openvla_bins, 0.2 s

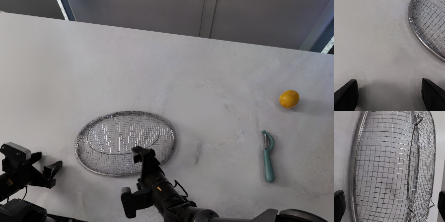R -73 149 686, -48 -30 83, -16 -89 -42, 99. L -350 147 742, 33 -26 91, 92 31 -24, 70. Camera 732, 0 -50 -86

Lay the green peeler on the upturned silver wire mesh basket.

140 129 102 128 124 130 237 121 123 125 132 118 134 179
